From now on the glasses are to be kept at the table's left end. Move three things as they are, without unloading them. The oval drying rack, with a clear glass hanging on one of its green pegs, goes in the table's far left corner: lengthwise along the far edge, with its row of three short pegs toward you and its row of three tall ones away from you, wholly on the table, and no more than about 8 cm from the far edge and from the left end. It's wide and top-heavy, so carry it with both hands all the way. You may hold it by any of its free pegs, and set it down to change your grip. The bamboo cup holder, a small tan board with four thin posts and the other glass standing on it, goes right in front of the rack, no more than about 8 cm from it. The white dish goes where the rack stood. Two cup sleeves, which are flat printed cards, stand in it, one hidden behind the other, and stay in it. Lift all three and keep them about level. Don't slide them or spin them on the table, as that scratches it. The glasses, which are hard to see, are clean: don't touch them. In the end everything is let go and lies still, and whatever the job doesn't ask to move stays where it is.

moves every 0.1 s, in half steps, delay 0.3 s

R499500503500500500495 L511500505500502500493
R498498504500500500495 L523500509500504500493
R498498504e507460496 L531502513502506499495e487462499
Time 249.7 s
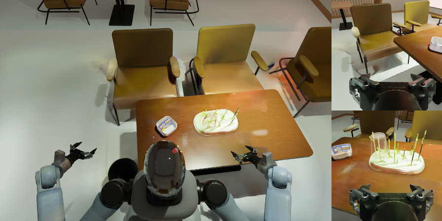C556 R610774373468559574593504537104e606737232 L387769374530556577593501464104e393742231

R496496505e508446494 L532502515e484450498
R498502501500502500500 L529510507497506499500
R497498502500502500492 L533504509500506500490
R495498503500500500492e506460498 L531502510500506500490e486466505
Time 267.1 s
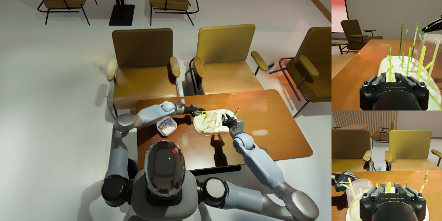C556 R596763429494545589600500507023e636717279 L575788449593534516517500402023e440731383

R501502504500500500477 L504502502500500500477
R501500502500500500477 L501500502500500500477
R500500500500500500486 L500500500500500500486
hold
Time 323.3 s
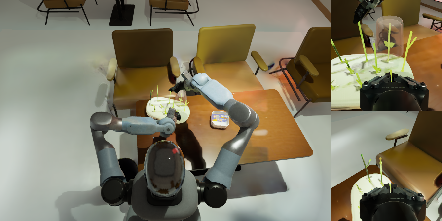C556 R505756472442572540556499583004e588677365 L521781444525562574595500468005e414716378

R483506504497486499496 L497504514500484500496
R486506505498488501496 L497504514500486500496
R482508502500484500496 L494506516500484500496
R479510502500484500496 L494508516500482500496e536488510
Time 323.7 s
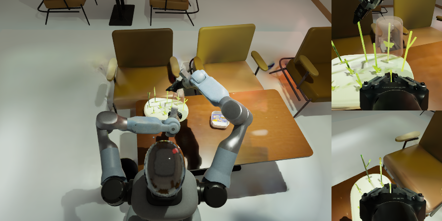C556 R499757472437572531543499590004e581678369 L520782446514562577598500482005e421718380

R482508502500486500496 L493506514503484501496e534482508
R491504504498490501496 L493502512504490502496
R493508504498494501496 L496506508501492502496
R495512503500494500496 L496512508501494502496
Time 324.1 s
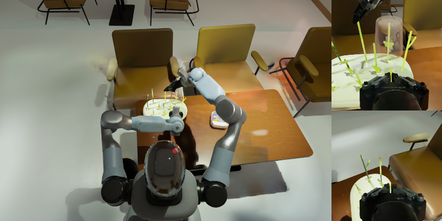C556 R495758472434572523533499594004e576681373 L519783449505563578600500493005e427718382

R494516502e501524509 L497514507501494502496e518488502
R496516501500496500496e504524509 L497514507501494502496e518484502
R494510502499496503496 L496510508
R497508502 L496508508503496501496
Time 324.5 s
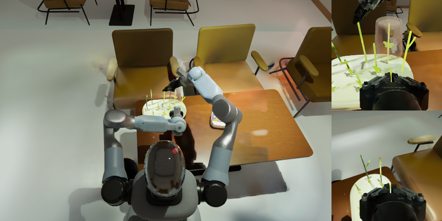C556 R493759472433572519527499596004e573684375 L518784450501562578600500499005e430716382

R496510501500496500496 L496510505500494500496
R496512501 L498510504e516490502
R498512501 L498510504e513486501
R501510502 L498508504
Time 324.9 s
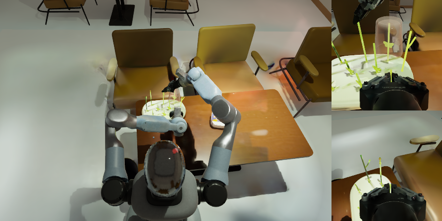C556 R492761472432572518525499597004e573687376 L517786451498562579600500502005e433715383

R501512502e506518506 L499510503
R501514502e508520504 L499512503
R501514502 L500514500
R503512501 L500512500
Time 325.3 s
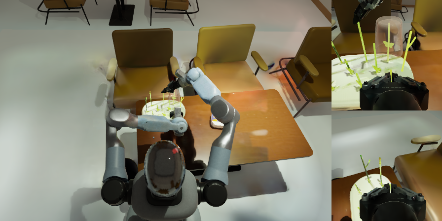C556 R492763472432572517523499597004e573689377 L517788451497562578600500504005e434714383

R503512501 L501512502e510492500
R503510501 L501508502e510490500
R500506500 L498504501
R500504500
